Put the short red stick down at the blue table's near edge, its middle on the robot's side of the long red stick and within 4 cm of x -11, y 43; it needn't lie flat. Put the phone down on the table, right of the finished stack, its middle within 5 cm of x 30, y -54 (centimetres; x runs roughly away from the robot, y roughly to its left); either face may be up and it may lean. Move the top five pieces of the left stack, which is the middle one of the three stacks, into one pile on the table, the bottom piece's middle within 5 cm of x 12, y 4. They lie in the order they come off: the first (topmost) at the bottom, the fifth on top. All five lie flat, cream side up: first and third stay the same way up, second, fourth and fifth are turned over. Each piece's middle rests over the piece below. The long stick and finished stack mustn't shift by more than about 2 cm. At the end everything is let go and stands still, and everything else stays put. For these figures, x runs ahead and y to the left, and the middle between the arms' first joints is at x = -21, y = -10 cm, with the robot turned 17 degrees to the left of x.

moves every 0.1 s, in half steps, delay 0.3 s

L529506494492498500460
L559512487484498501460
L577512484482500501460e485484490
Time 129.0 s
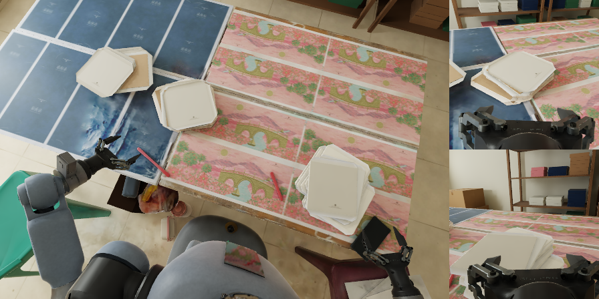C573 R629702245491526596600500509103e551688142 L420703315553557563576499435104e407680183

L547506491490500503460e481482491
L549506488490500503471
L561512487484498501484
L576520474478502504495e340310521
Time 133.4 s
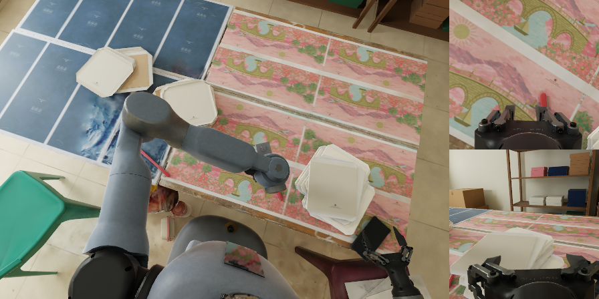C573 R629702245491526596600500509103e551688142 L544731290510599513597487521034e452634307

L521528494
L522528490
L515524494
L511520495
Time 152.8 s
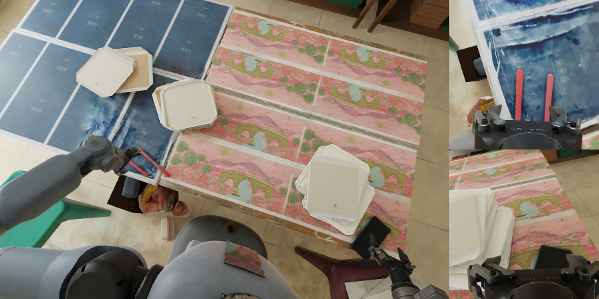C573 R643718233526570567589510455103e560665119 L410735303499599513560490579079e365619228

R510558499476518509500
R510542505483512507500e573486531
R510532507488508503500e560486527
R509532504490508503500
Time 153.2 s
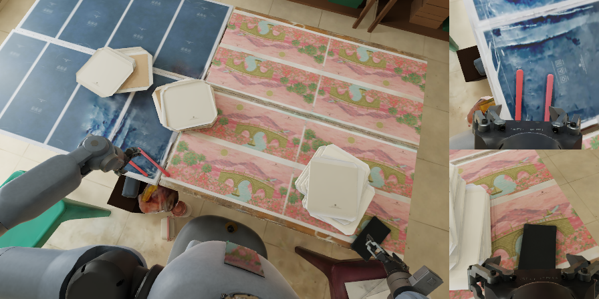C573 R646730229530584546579505439103e584646115 L410735303499599513560490579079e365619228

R506528505492508502500
R506522505494506502500e544480523
R504516505494504502500e554462522
R506516498494502500500
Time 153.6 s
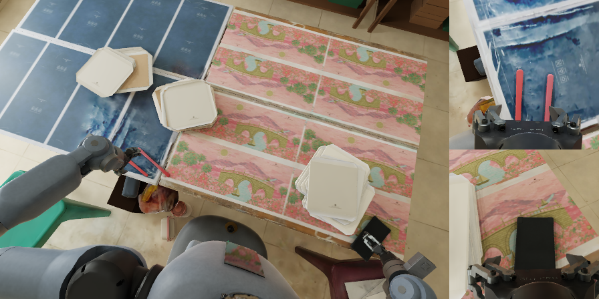C573 R647737230530588536574502433103e596644120 L410735303499599513560490579079e365619228

R501516498494504502500
R502514501497504503500e540468522
R504510505498504501500e549454525
R503514495494502500500
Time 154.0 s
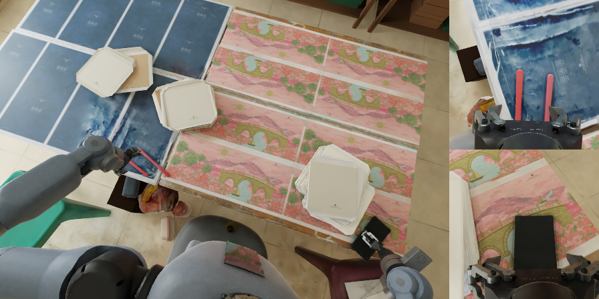C573 R648740231530590532572500431103e604641124 L410735303499599513560490579079e365619228

R500512494
R502504499e510490505
Re507490504
hold
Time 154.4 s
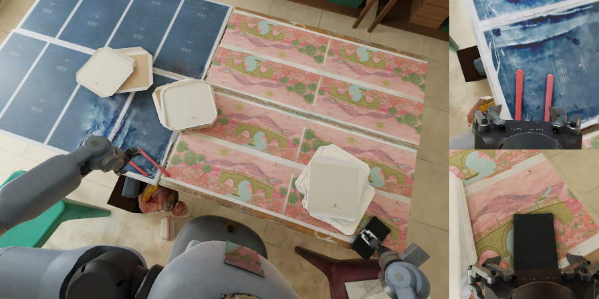C573 R649742231530591529570499429103e610636128 L410735303499599513560490579079e365619228

hold
hold
hold
R504508499
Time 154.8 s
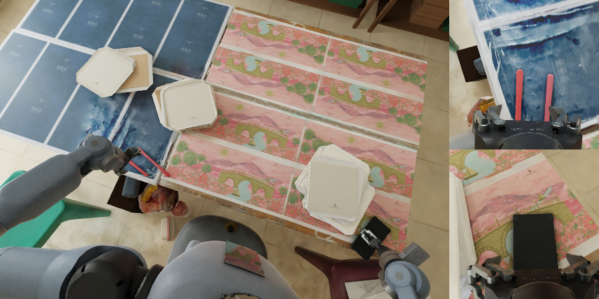C573 R649743232530591529570499429103e611635129 L410735303499599513560490579079e365619228

R506514498500498500500
R508514498e526468518
R508510500e531462520
R503512495
R501514496
R499514498
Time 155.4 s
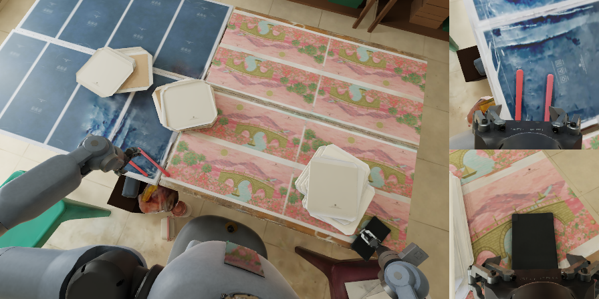C573 R650745232530591530571500429103e614632131 L410735303499599513560490579079e365619228

R501508504500498500500e514486513
R501504504e513484511
hold
hold
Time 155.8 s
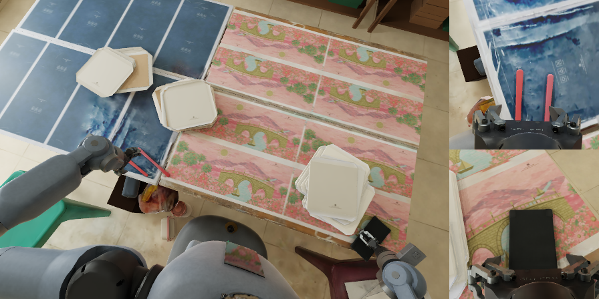C573 R650747231530591529571499430103e616630133 L410735303499599513560490579079e365619228

hold
hold
R499500498500500500460
R500500500500500500460
R500500500500500500468
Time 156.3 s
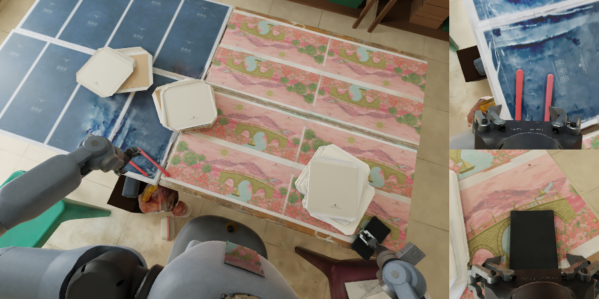C573 R650748231530591529571499430103e618628134 L410735303499599513560490579079e365619228

R501498502502500499484
R501498502502500499484
R501498502500500500484
hold
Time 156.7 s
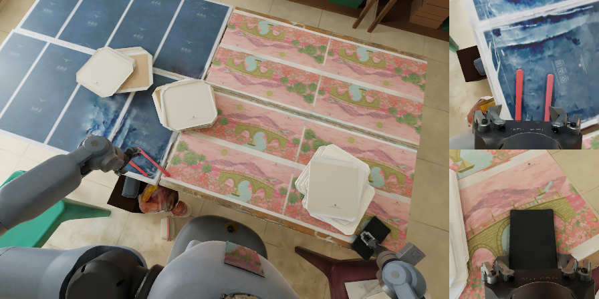C573 R650748231530591529571499430079e618628134 L410735303499599513560490579079e365619228

hold
R506484505
R509470508
R526470526
R538480537
R553486547e544476552
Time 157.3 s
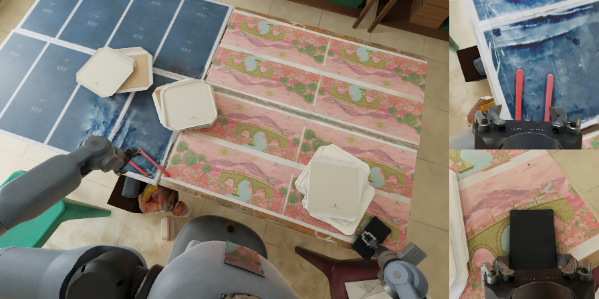C573 R650747231529591529572499430079e617628134 L410735303499599513560490579079e365619228

R551494546e546470558
R540498532
R531502522
R528504523
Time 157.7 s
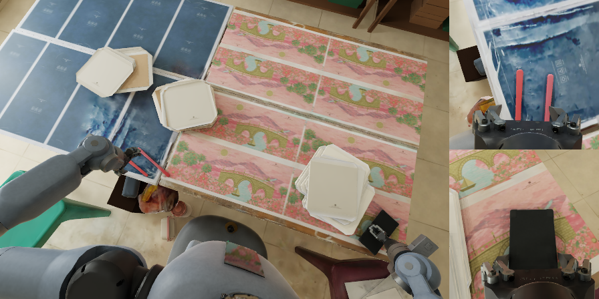C573 R657743238529591529571500430079e623626140 L410735303499599513560490579079e365619228

R528502523
R524502518
R516500512
R510502507
